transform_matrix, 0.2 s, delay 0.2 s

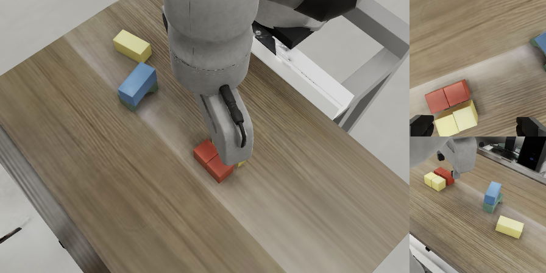R 287 121 83, 1 1 -100, -37 -93 -1, 76. Camera 470 323 558, -29 -34 -90, -75 66 -1
matrix: 0.930 -0.367 0.013 0.287 -0.368 -0.930 0.006 0.121 0.009 -0.011 -1.000 0.083; gripper: 0.076

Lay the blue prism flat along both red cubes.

matrix: 0.722 -0.692 -0.003 0.298 -0.692 -0.722 0.000 0.063 -0.003 0.002 -1.000 0.100; gripper: 0.078
